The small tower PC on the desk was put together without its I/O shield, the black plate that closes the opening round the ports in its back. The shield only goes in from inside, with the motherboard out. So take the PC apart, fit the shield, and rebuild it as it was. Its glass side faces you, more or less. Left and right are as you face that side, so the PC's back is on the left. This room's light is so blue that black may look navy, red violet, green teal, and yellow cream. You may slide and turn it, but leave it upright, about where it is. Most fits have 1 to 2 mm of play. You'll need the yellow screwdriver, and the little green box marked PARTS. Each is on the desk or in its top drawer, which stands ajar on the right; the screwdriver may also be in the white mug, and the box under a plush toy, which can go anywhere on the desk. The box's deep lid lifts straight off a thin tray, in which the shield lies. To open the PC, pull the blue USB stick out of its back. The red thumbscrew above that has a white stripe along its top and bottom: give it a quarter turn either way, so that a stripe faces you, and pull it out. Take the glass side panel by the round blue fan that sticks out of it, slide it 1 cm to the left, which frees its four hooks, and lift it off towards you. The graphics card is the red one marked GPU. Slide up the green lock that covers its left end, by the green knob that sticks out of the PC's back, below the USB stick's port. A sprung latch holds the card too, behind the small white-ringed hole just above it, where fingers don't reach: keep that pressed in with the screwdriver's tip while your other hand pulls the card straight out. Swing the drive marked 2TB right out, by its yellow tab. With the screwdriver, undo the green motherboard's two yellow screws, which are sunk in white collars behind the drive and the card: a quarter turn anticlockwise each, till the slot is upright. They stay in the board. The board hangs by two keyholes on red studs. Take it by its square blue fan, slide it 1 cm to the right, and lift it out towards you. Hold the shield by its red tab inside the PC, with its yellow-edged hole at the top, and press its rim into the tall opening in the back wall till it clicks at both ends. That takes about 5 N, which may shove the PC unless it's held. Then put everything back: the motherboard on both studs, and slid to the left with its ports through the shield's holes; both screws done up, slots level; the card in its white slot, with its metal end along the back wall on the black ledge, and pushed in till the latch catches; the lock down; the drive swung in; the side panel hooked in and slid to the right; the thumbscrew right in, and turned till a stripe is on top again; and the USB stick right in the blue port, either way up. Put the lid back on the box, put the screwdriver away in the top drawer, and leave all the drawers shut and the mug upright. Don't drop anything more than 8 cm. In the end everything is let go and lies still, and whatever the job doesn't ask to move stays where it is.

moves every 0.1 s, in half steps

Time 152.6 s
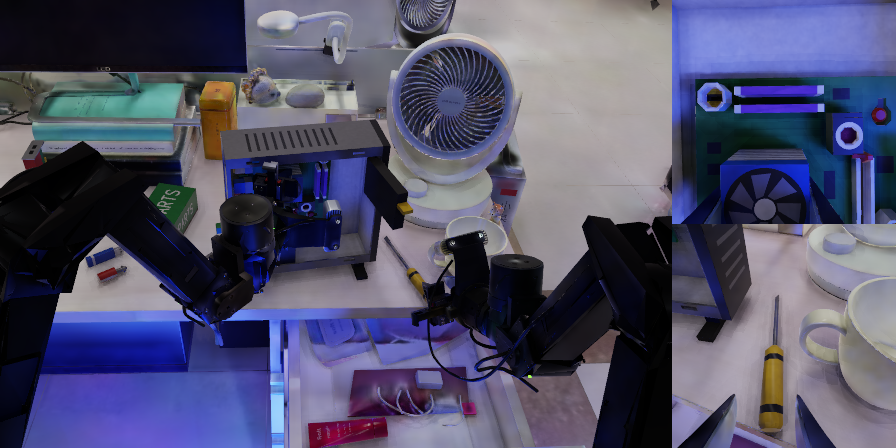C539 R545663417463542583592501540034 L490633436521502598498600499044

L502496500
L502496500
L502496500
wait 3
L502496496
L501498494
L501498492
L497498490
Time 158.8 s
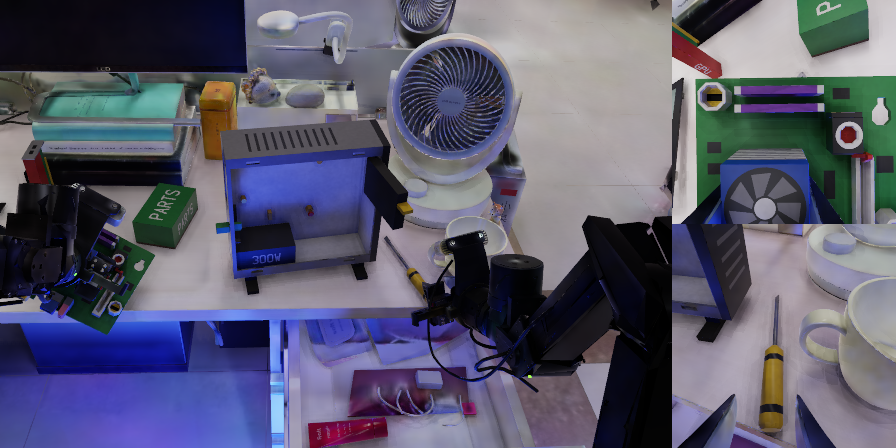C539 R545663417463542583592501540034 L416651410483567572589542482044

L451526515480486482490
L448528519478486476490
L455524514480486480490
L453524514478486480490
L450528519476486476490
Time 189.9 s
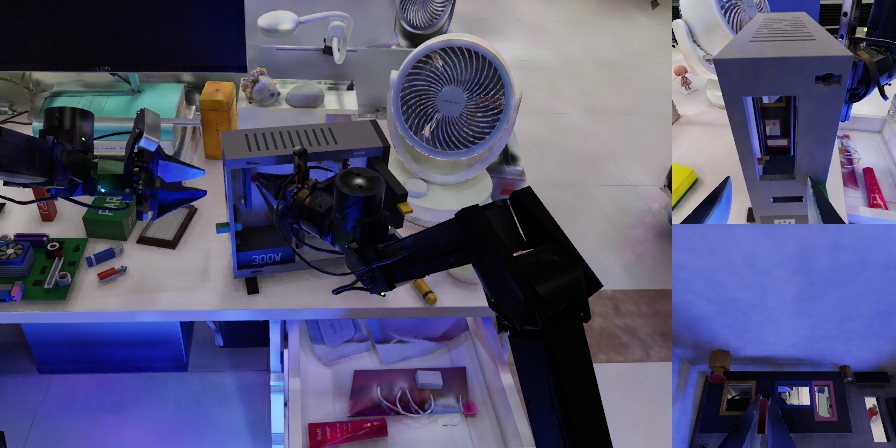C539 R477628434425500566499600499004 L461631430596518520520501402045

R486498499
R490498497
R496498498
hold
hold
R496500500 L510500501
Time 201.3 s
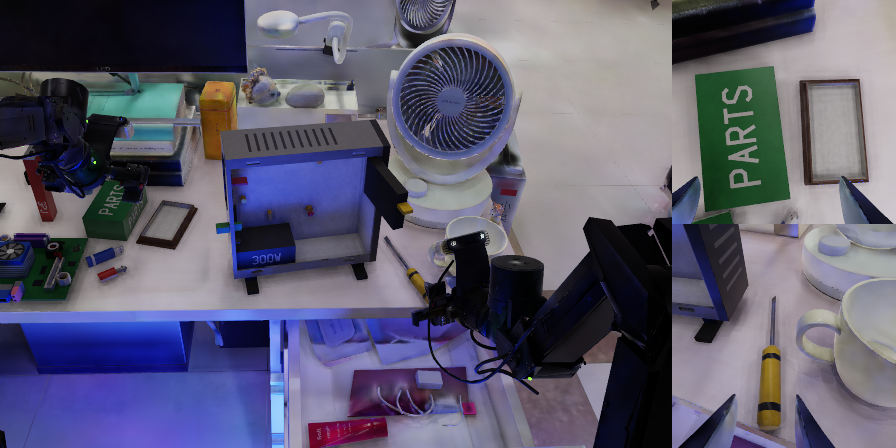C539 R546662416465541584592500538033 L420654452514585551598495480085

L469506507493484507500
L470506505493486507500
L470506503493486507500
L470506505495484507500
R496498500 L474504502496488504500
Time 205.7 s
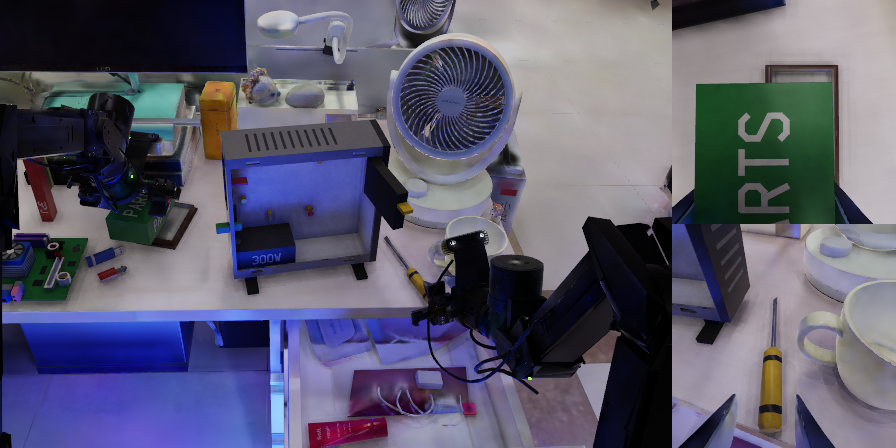C539 R546662416464541584592500539033 L431660448509588546599499483068

L519500486
L513500489502502500490
L511500491
L511498493
L511498493
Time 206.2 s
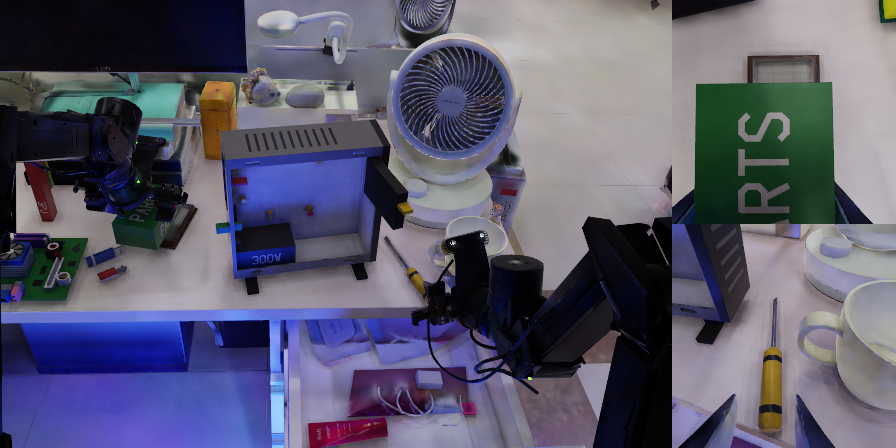C539 R546662416464541584592500539033 L434660445509588546598499482068

L513500491
L506500495
hold
hold
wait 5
L504506526
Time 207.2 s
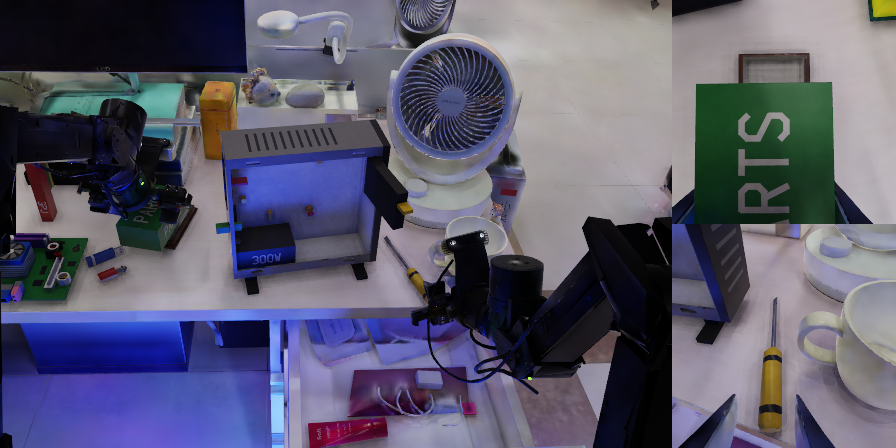C539 R546662416464541584592500539033 L436659445510588547598499482068

L508508545498500502490
L508514541
L506522526
L506522524
L506522522
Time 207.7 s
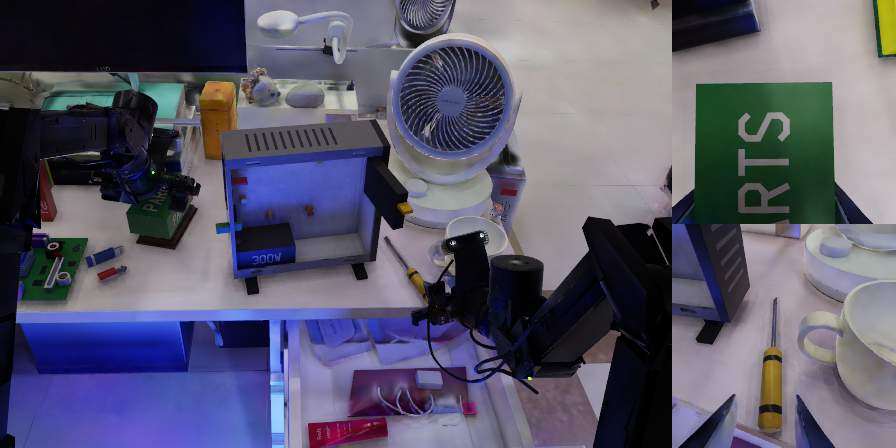C539 R546662416464541584592500539033 L437661455509588547598500482068

L505518514
L505518506
L502520500
L502522500
L502524500
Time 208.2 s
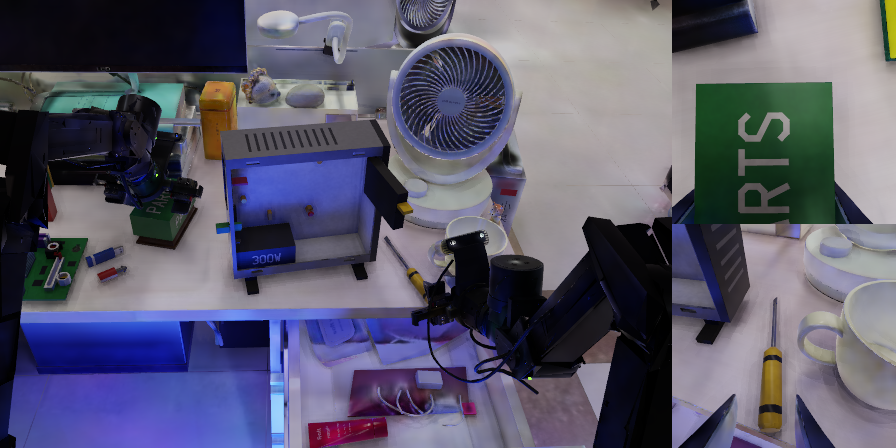C539 R546662416464541584592500539033 L437664456509588547598500482068

L502524500
L502522500
L502516500
L502512498
L502510498
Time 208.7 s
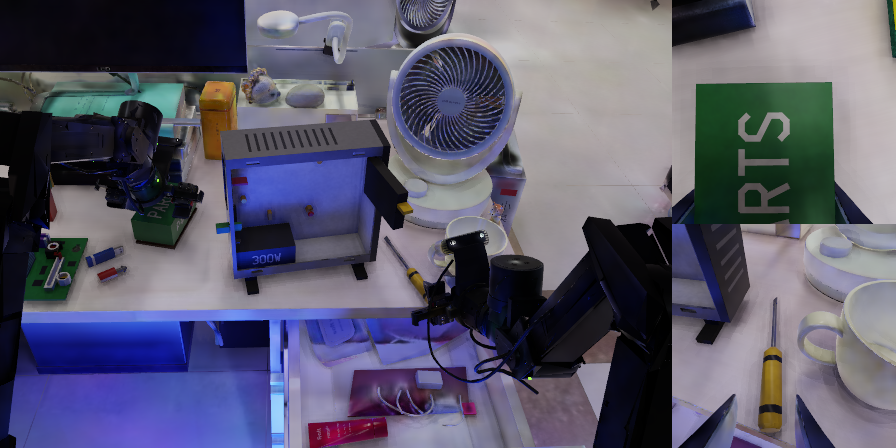C539 R546662416464541584592500539033 L437666456509588547598500482068

L502510498
L502508500
L502508500
L500506500
hold
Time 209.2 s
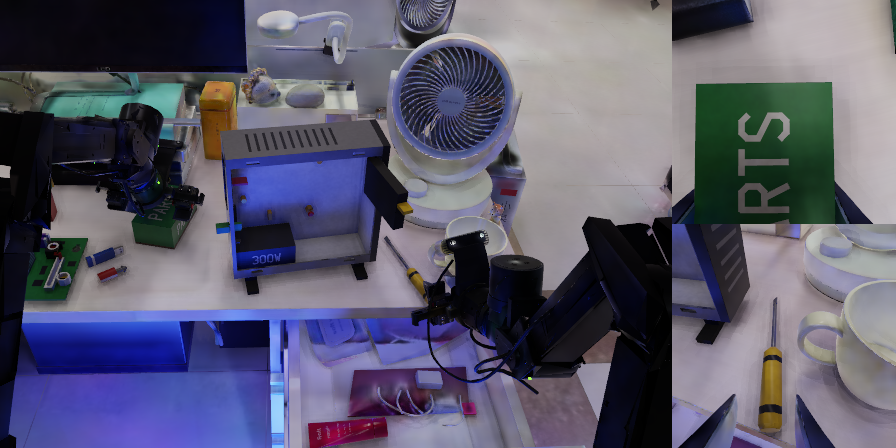C539 R546662416464541584592500539033 L438667456509588546598500482068

hold
hold
L500500500500500500515
L500500498500500500515
L500500498500500500512
hold
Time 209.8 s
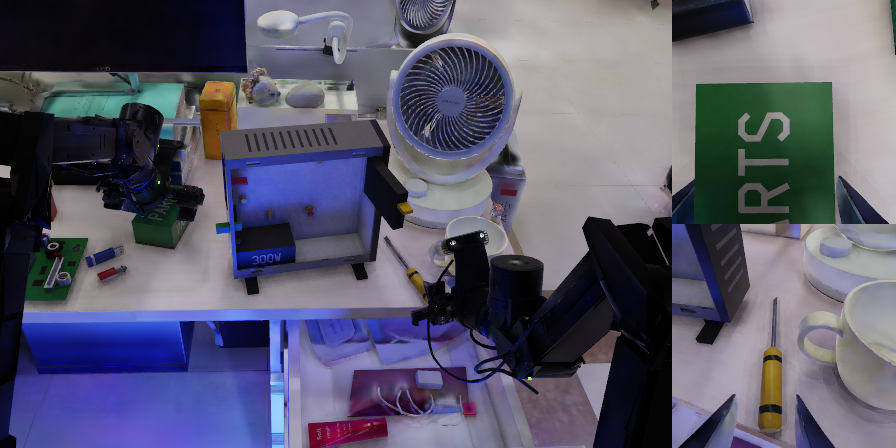C539 R546662416464541584592500539033 L438667456509588546598500482081

hold
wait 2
L499470494
L499440486
L479432470500498500500
L458442462500494500500
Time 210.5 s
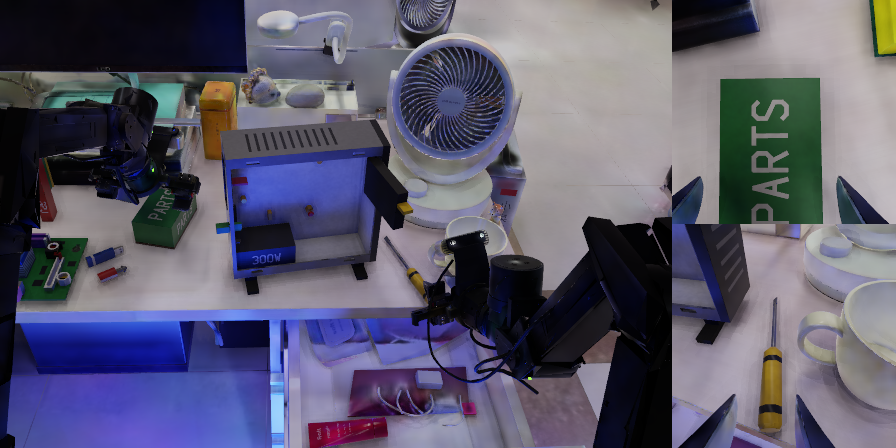C539 R546662416464541584592500539033 L436659453509588547598500483081

L463470467
L455490466496494502500
L448498459496496500500
L440496457498494500500
L434492462500492500500
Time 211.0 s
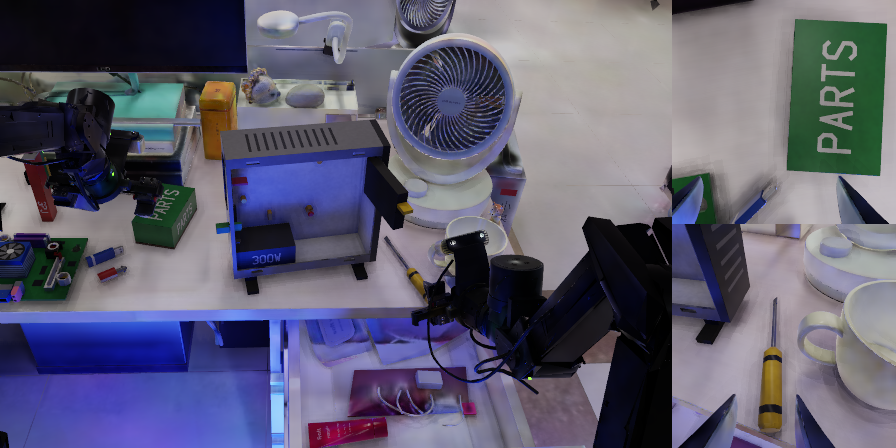C539 R546662416464541584592500539033 L422657443504590544599500490081

L438492462500494500500
L444492461500496500500
L442494459500494500482
L440494459500494500482
L440494461500494498490
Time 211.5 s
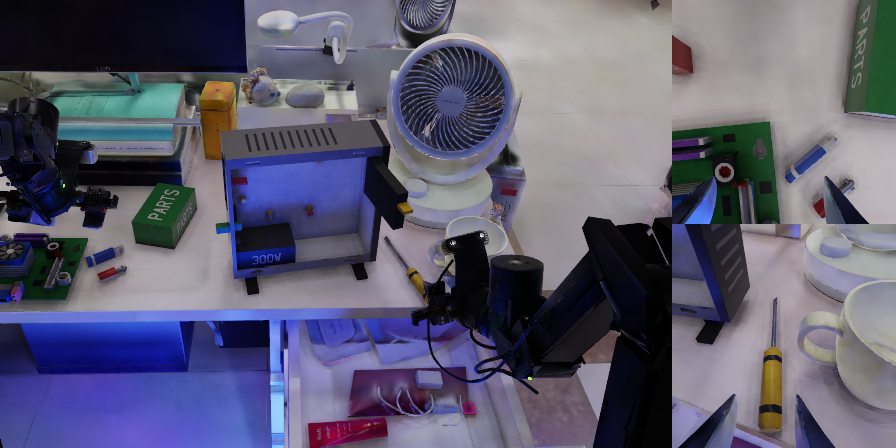C539 R546662416464541584592500539033 L408656433501590543600500496064

L442494461500494498500
L442494459500496500500
L446494461498496500500
L466496475
L476498478498498498500
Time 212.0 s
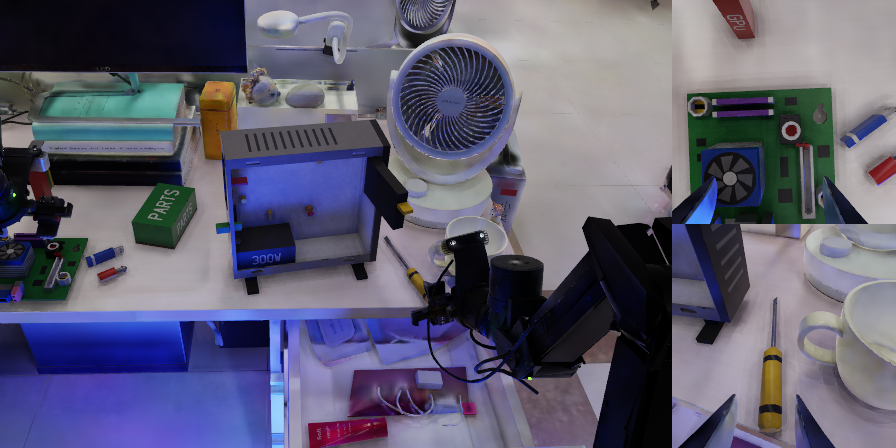C539 R546662416464541584592500539033 L395655425498590543600501502064

L478500478
L476498478
L480500480500498498500
L486500483
L489498487
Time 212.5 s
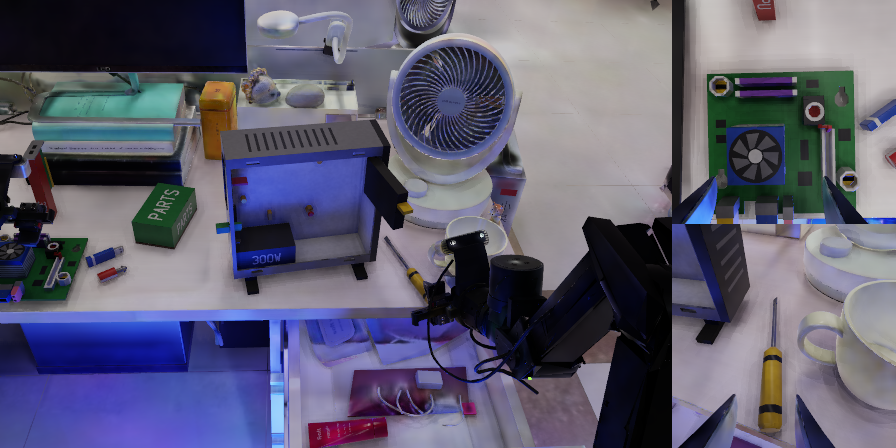C539 R546662416464541584592500539033 L390655421498591542600500504064

L489496491
L491498491498500500500
L491498491
L491498489
L493498493
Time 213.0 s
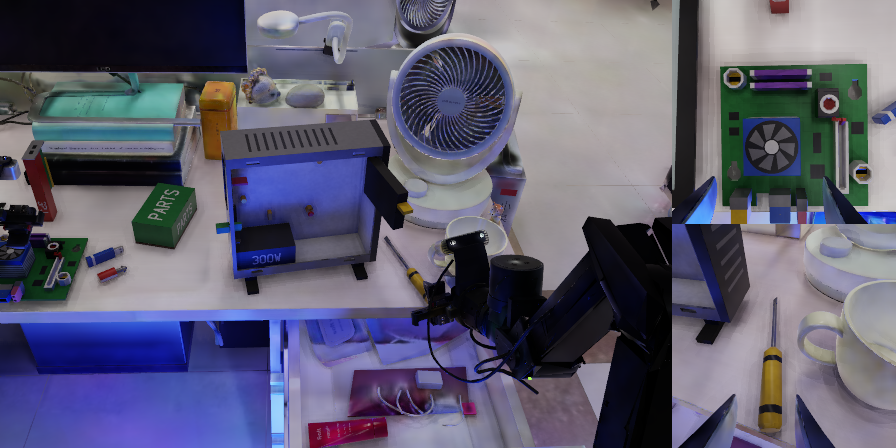C539 R546662416464541584592500539033 L387655420498591542600501505064

L500498496
L504498498
L504498498
L502500498
L502500498
hold
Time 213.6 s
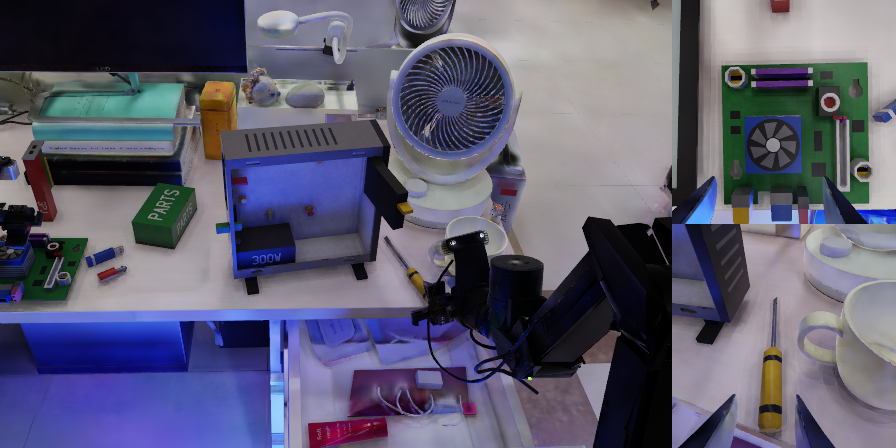C539 R546662416464541584592500539033 L387654419498591542600501504064

hold
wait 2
L499522510
L498546522502500498500
L497562532
L497564536
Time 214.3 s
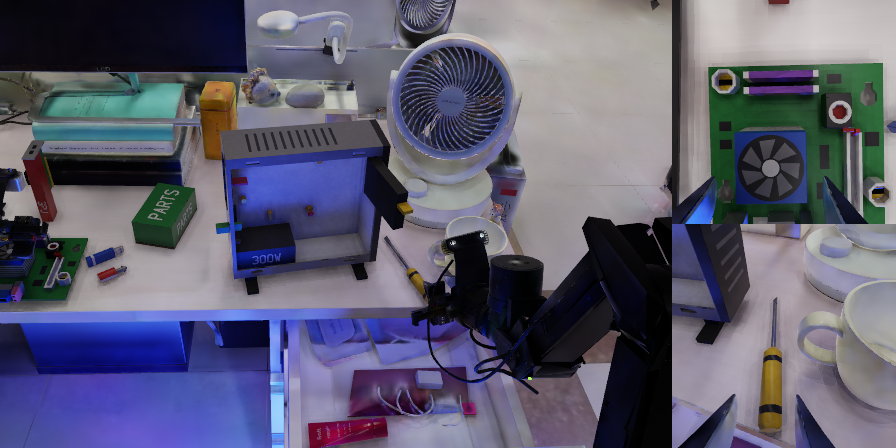C539 R546662416464541584592500539033 L387663422499591541600499504064

L498536526502498500486
L499514514502498500486
L497500508502498500492
L499500506
L499500506
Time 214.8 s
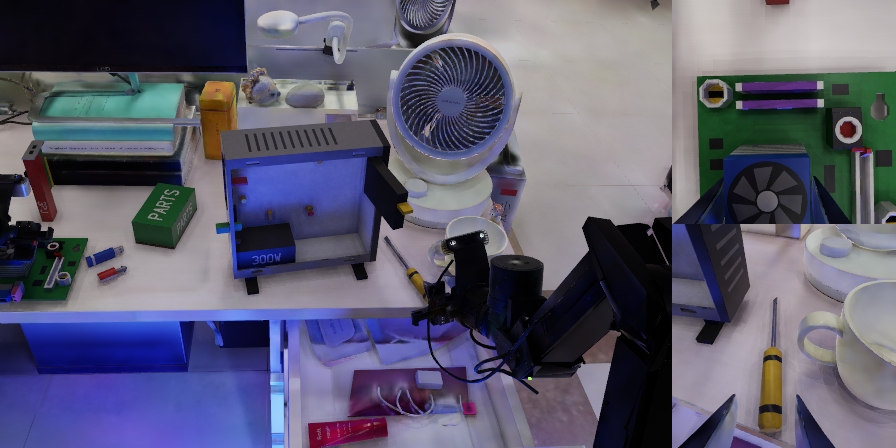C539 R546662416464541584592500539033 L387666424499591542600499504050

L498502504
L498502504502498500460
L500500502502500500460
L498500502500500500460
L498500502500500502460
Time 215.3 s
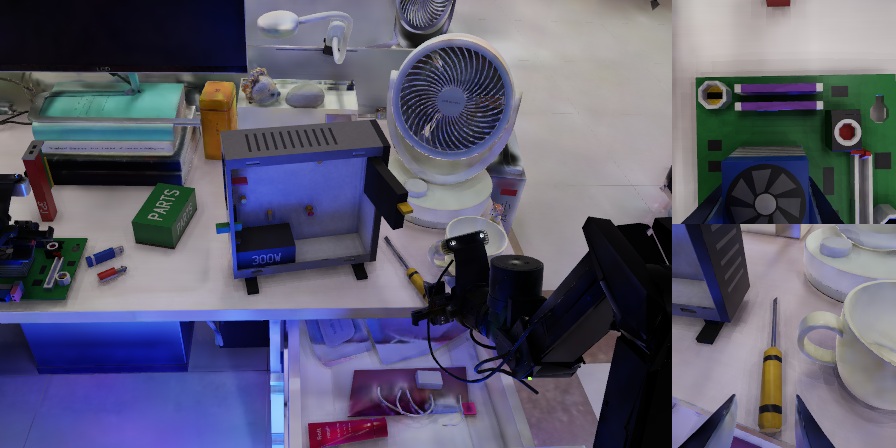C539 R546662416464541584592500539033 L387666425499591542600499504044

L500500502500500502460
L500470500
L502440500502500502490
L529440485511508509490
L554454475520516518490
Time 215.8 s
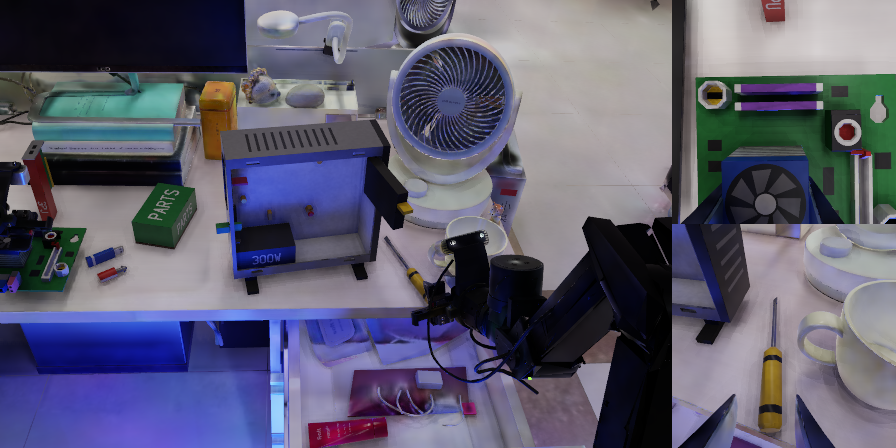C539 R546662416464541584592500539033 L390659422497589545600502502044

L548478479516516517490
L545484484518516518490
L546482480522516524490
L543482484518514518490
L545480486520516520490
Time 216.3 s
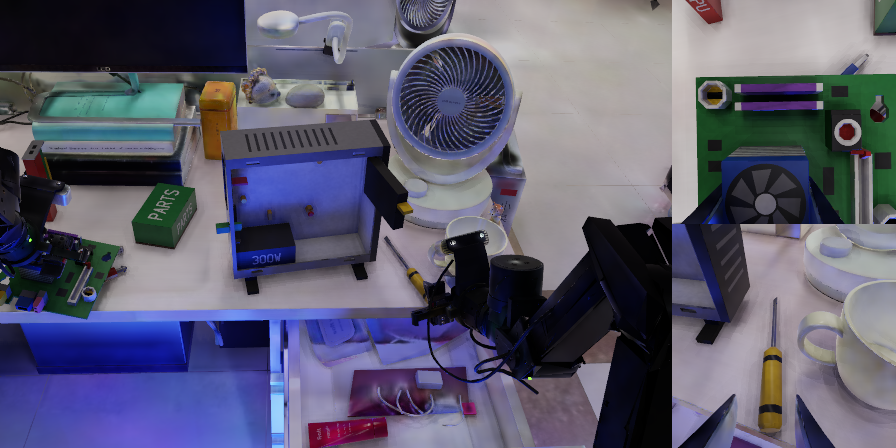C539 R546662416464541584592500539033 L402658415492583555598516490044

L548478481524516524490
L545480484520514520490
L545478488522514518490
L549476483524516524490
L545478486520514520490
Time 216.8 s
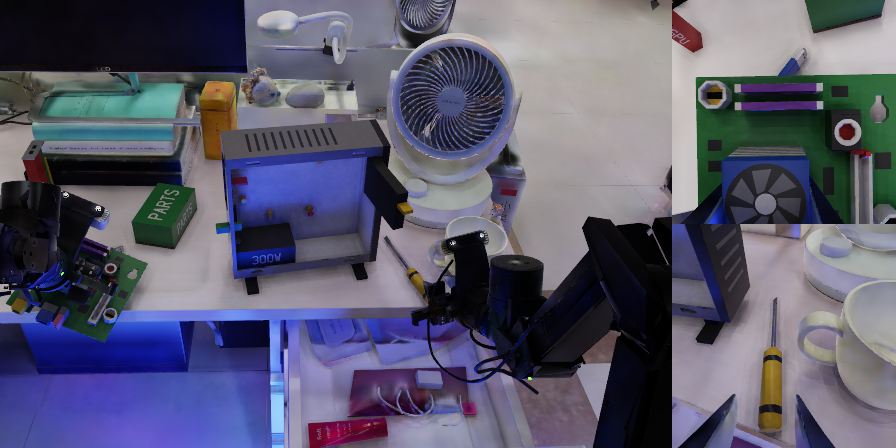C539 R546662416464541584592500539033 L415657408489574566592532479044

L547474488520514520490
L551472485524512524490
L543474488520512518490
L543472492522512518490
L551470489524512524490
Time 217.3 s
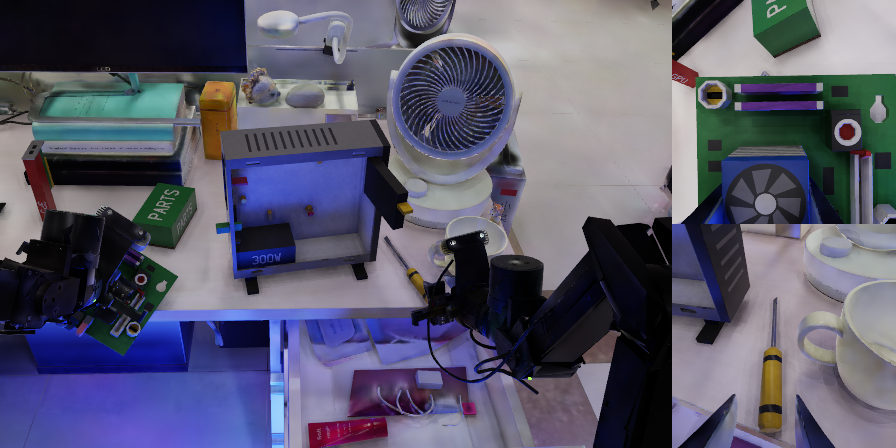C539 R546662416464541584592500539033 L428654403488563576583548472044

L547474492520510520490
L546470494522510520490
L551466491524510522490
L546468494522510518490
L546468496522508518490
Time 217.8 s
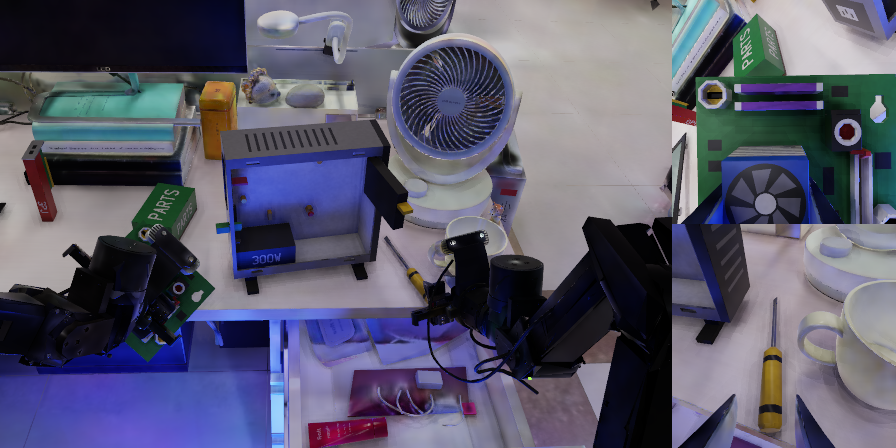C539 R546662416464541584592500539033 L441651400491551585570564469044

L554468495524510522490
L546472498520508518490
L546468502522508518490
L554466501522510522490
L551466503520508516490
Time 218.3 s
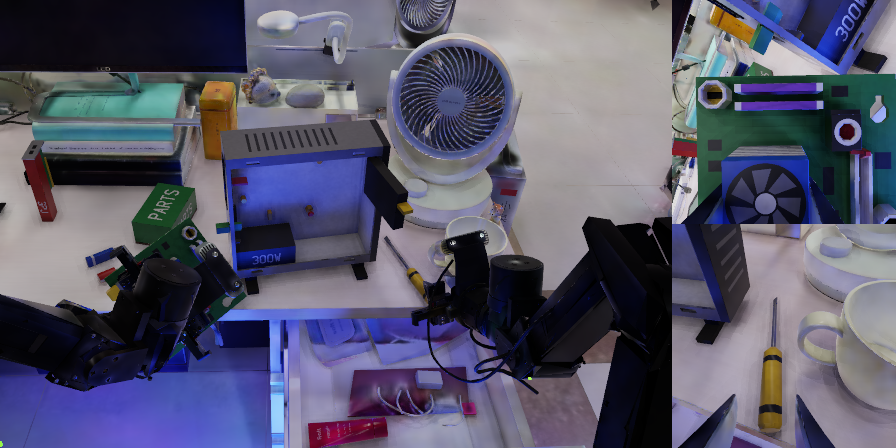C539 R546662416464541584592500539033 L455648398495539592554578470044

L551464507522508516490
L557462509524510520490
L551466507522508516490
L553462511522508516490
L557462513522510520490
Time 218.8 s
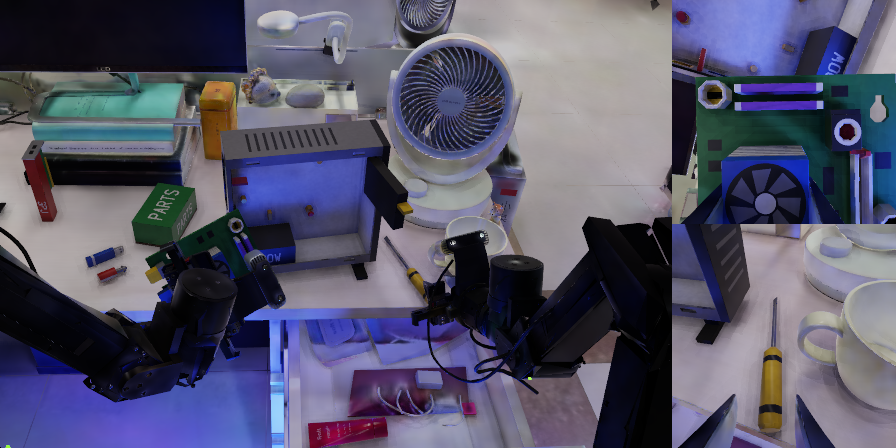C539 R546662416464541584592500539033 L468643400500527596538589475044

L551466511520510516490
L553464513522510516490
L560464519522510520490
L554466515520510516490
L554464517520510516490
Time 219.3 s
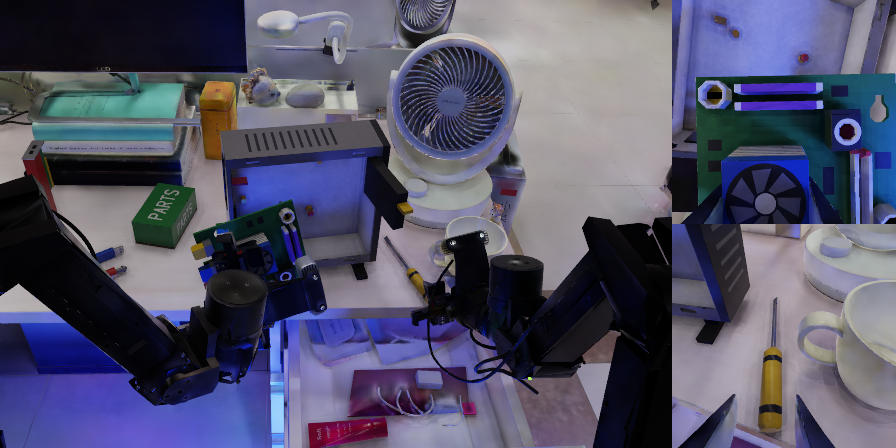C539 R546662416464541584592500539033 L482639403508515599521597484044

L562466522520512518490
L558468519517512514490
L552470521517512514490
L547472526517512514490
L543472526515512513490
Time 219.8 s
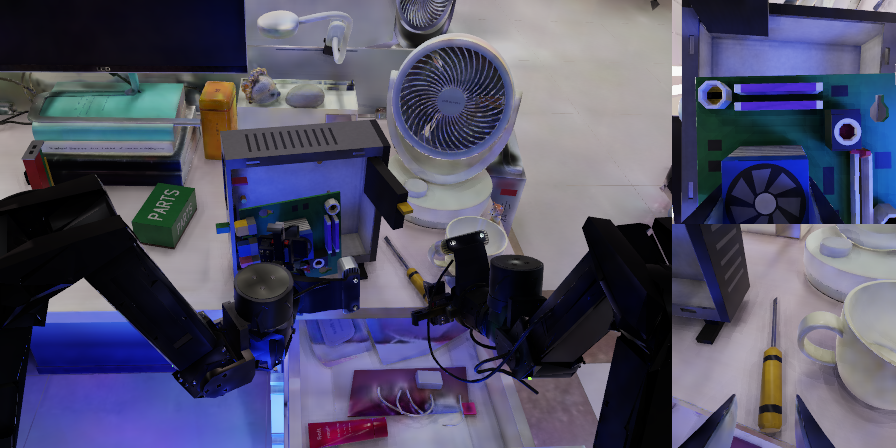C539 R546662416464541584592500539033 L494636408516506598505600493044

L532474521513508509490
L516478523510504503490
L504484524506502499490
L496484524
L498484518
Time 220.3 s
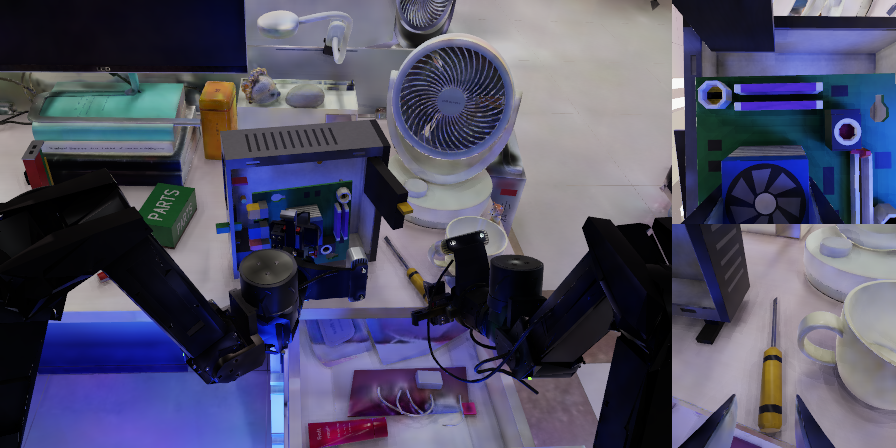C539 R546662416464541584592500539033 L496634414519503598501600497044

L501488516
L501490516
L501488516
L499488514504502498490
L501488510
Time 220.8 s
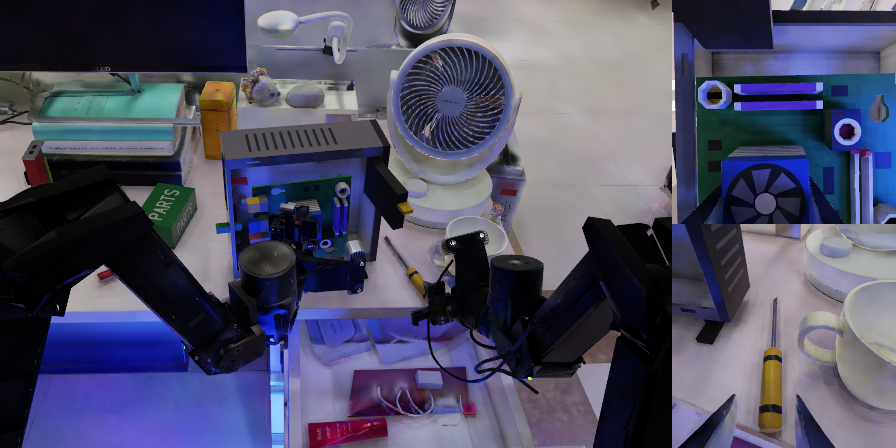C539 R546662416464541584592500539033 L496634417519503598501600497044

L502488504
L502484502
L502484502
L502484502
L502484500
L500486500
L500490500
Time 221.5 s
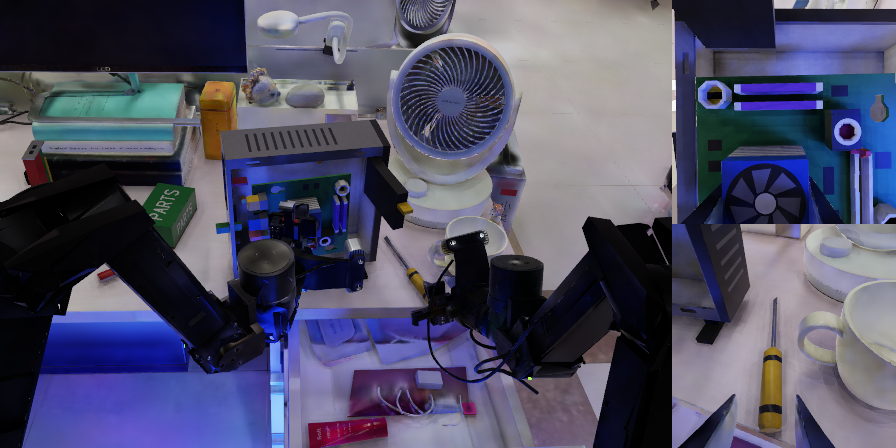C539 R546662416464541584592500539033 L496634417519502598501600498044

L500492500
L500494500
L500496500
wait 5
L497500516500500502490
L493500535500500504490
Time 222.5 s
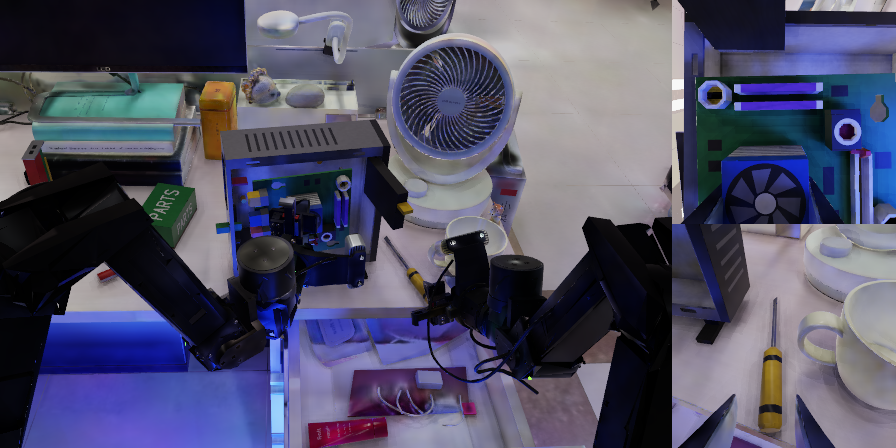C539 R546662416464541584592500539033 L496632419520500598503600499044

L490506545501502506490
L490518545499502508490
L486516543497498508490
L484510540496496504490
L495508529
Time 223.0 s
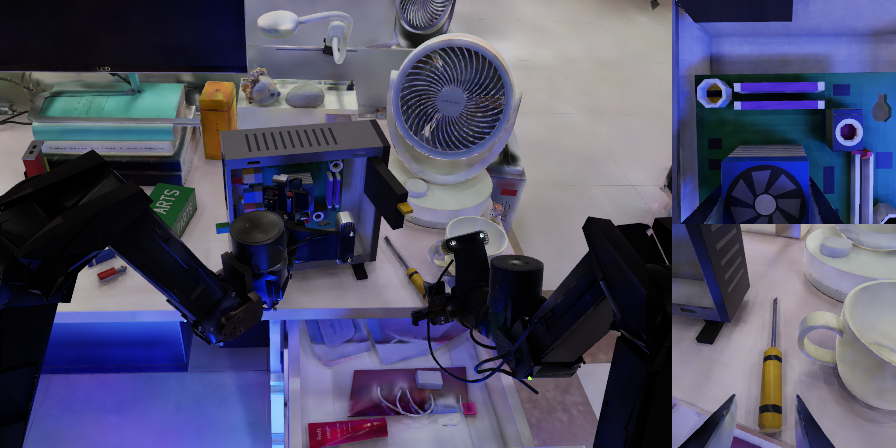C539 R546662416464541584592500539033 L494631428520499598500600501044

L498512524
L497514516
L495512514
L495512514
L497512512
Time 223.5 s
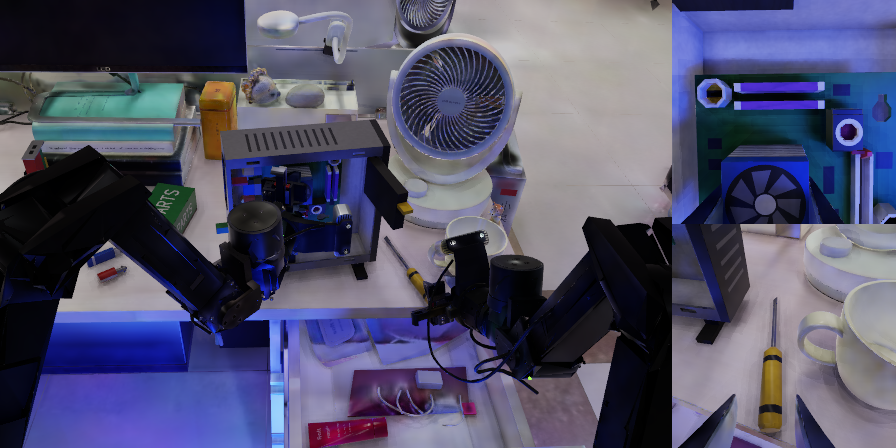C539 R546662416464541584592500539033 L493631432521500598500600500044

L494512505
L488512501
L486512499
L486508497
L490502497
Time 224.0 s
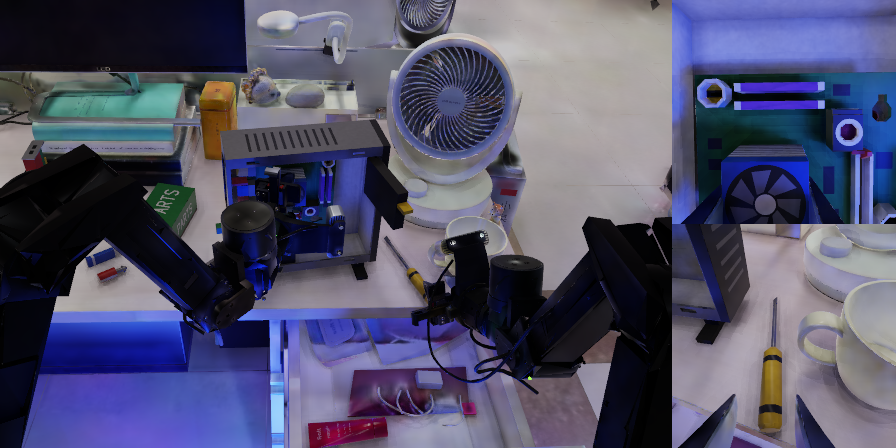C539 R546662416464541584592500539033 L490632433521501598499600499044

L494502499
hold
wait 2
L498504498
hold
hold
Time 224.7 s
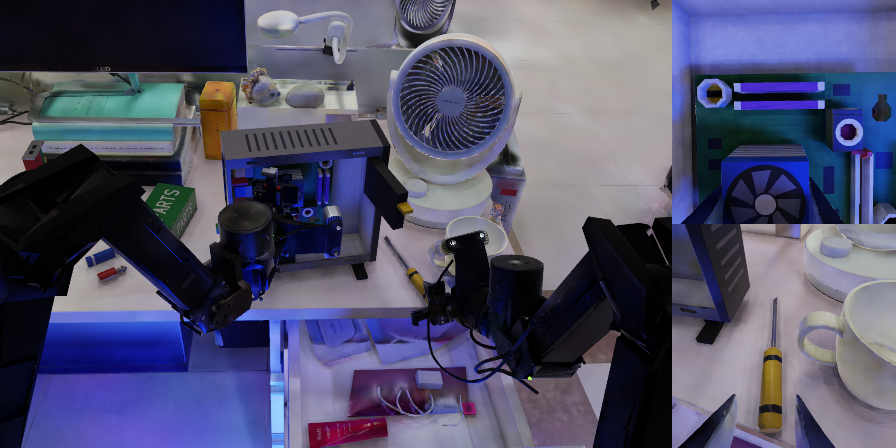C539 R546662416464541584592500539033 L490632433521502598499600499044

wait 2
L500500504
L499498506
L499498508
L501500510
L499502508
L497504506500498502490
L495506507
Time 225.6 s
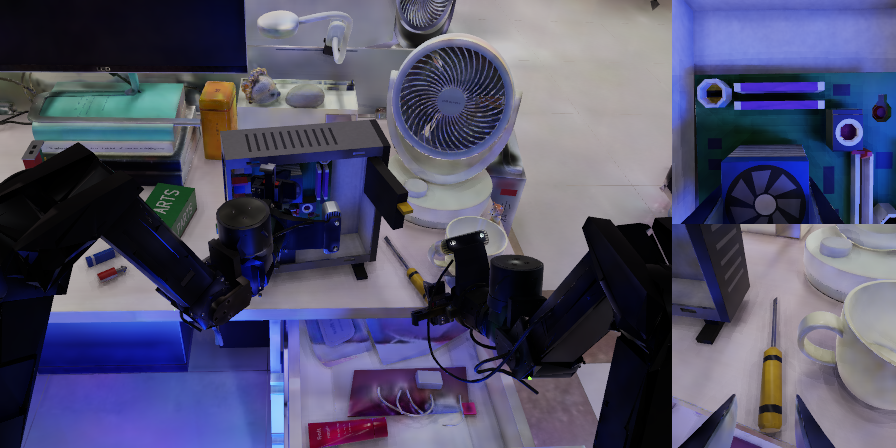C539 R546662416464541584592500539033 L489631434521501598500600499044

L491506507
L493504507
L494504505
L498504502
L498504502
L498504502
L496504502
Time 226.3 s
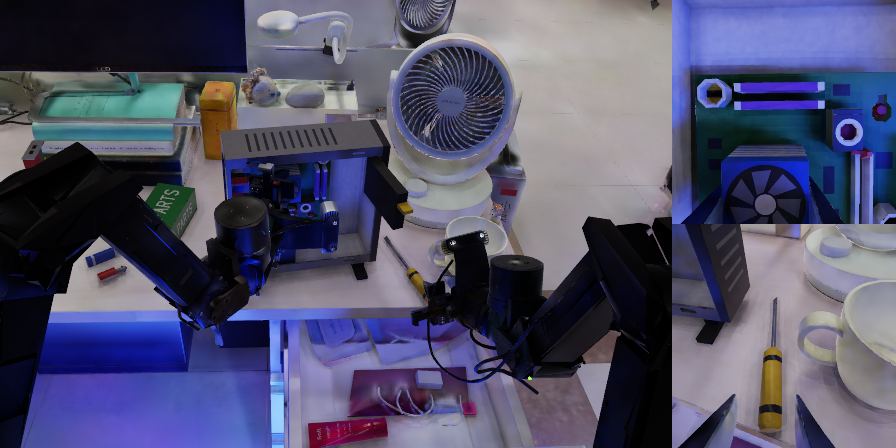C539 R546662416464541584592500539033 L489632434521501598500600499044

L498504502
hold
hold
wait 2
L498500502
L497500506
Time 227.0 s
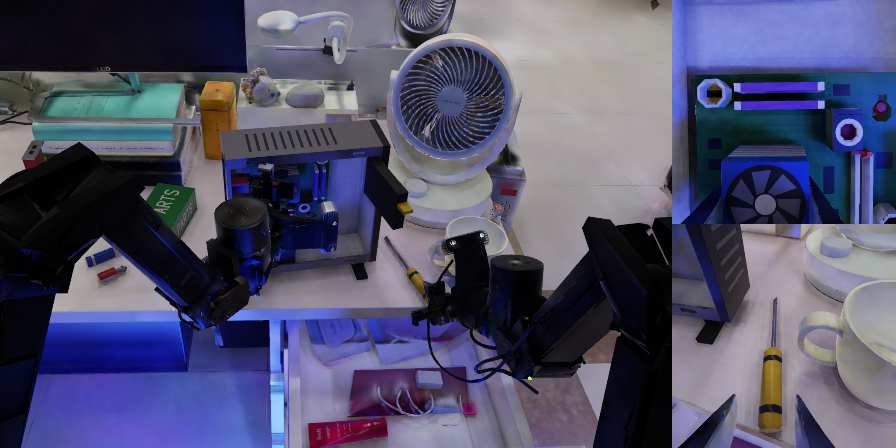C539 R546662416464541584592500539033 L488632435520501598499600500044

L497500510500498500490
L495502513
L493500509
L488500505
L486502503
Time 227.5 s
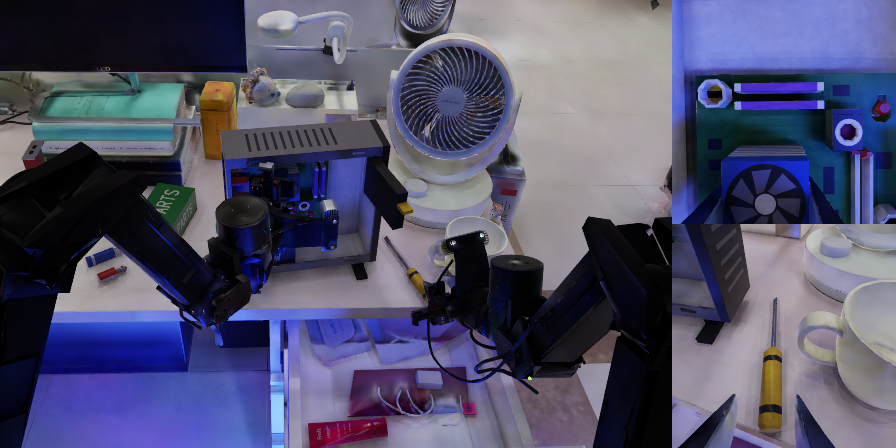C539 R546662416464541584592500539033 L488632435520500598499600500044

L482502504
L480500502498496500490
L480500502
L478500506
L479500508
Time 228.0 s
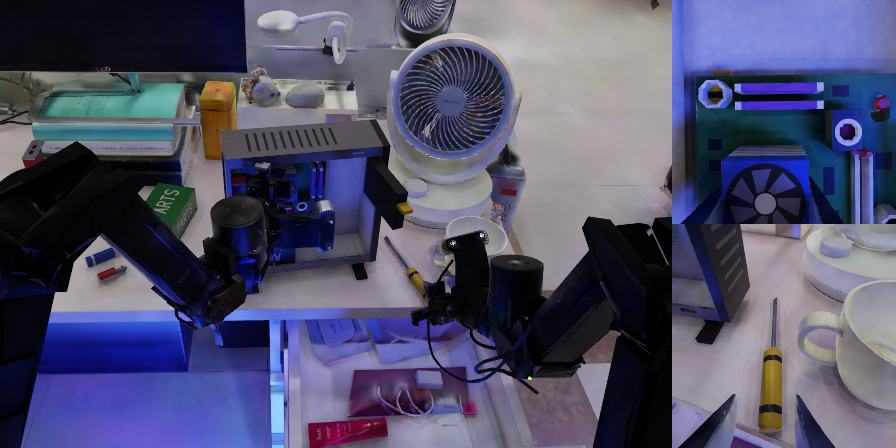C539 R546662416464541584592500539033 L487632435521501598499600500044

L481500508
L481500508
L481500508498494502490
L480500506498494502490
L480502506498494502490
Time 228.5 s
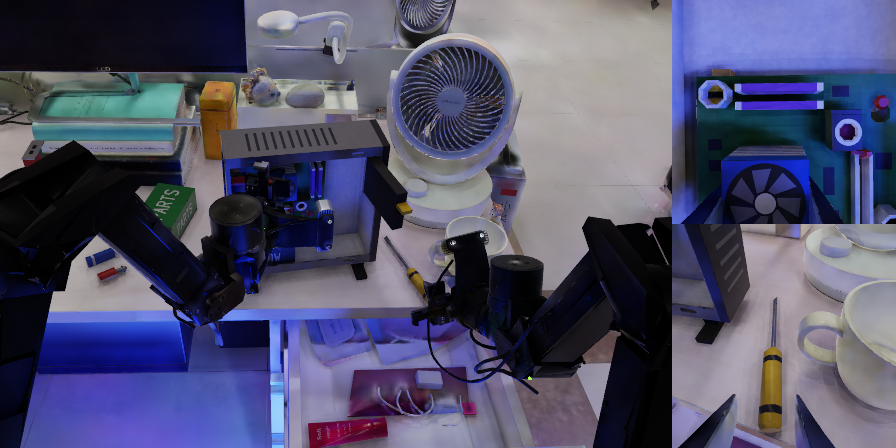C539 R546662416464541584592500539033 L487632435522501598499600499044

L482502506500494500490
L500500500500500500490
L500500500
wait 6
L496500500
L492500501500496500490
L492500501
L494500501
L494500501
L494500501
L494500501
L494500501
L494500501
L494500501
L494500501
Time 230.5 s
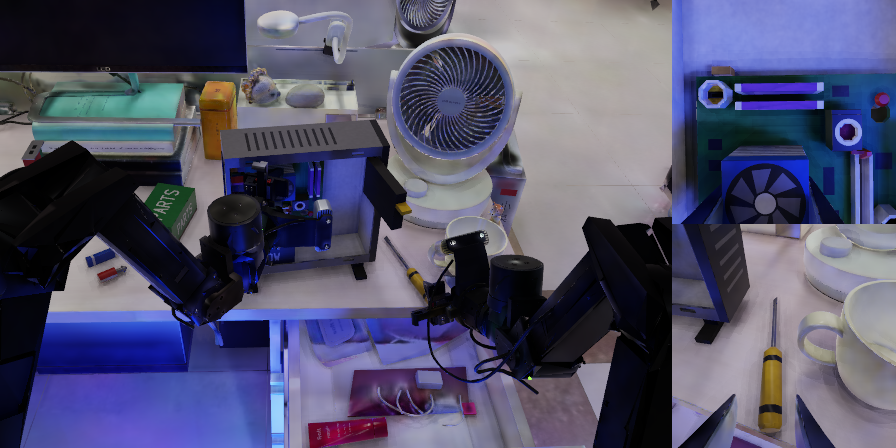C539 R546662416464541584592500539033 L487632436521501598499600499044

L494500501
L496500500
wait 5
R495512514
R490524527
R485530534 L496500500500500500516
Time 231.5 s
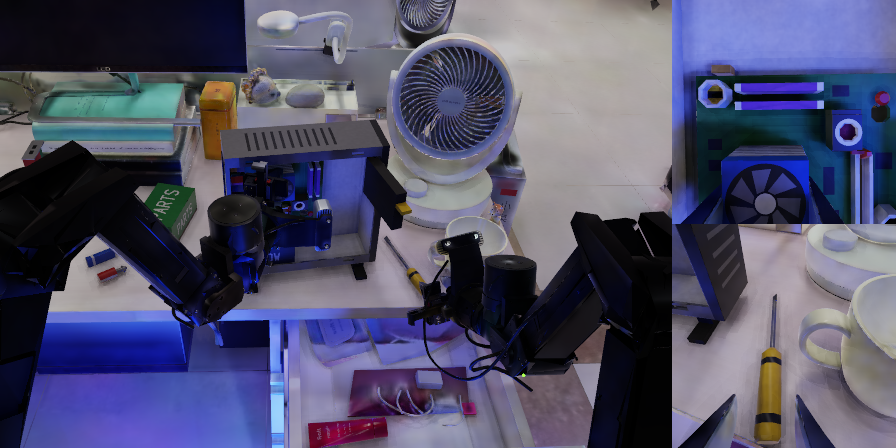C539 R544665419464542583592501539033 L486632436520501598499600499044

R485528536 L498500500500500500516
R487530535 L500500500500500500514
R489534533 L535508491498518502500
R494520519502502502491 L533506461498518502500
R497504506502502502491 L524506434498516502500
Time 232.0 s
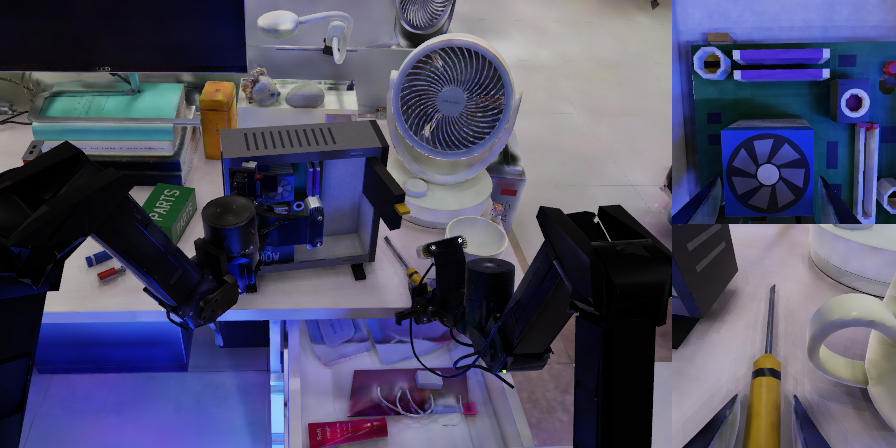C539 R542672426464542584592501539028 L482632433515501599499600499059

R500494504504502502494 L519504442500512500500
L495506450499508492500
L477510444497506486500
L477508448497504484500
R500500500500500500476 L470508461498504478500
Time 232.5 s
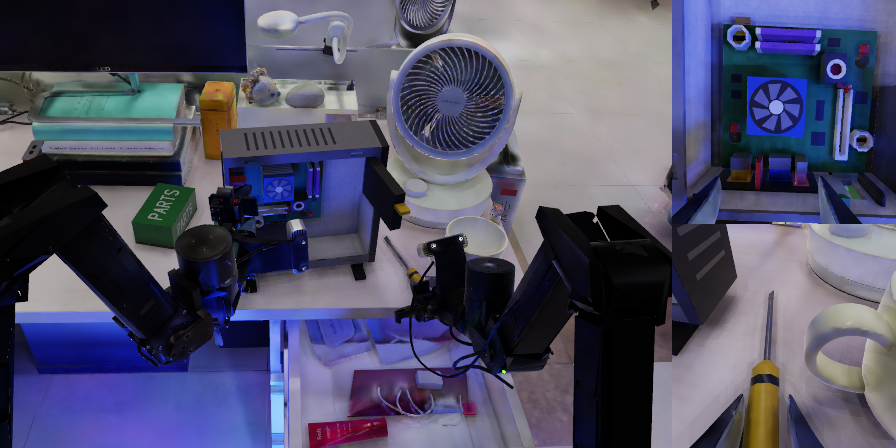C539 R542672426465540584592501539021 L476632421514500599507600499059

R500502500500500500476 L455512468495504470500
R500502498500500500483 L460510476495504472500
R500502498500500500483 L461510486497504470500
R500500500498500500483 L453516490495504468500
L461514494495504472500
